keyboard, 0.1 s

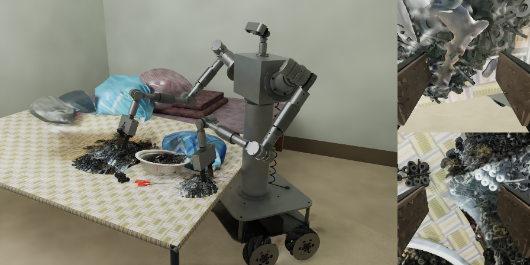R -442 751 1859, -34 92 -21, -54 0 84, 61. L 46 843 1630, 14 99 1, 56 -9 83, 56. Camera 902, 0 34 94, 100 0 0

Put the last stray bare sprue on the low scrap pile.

R> x1 L> x4
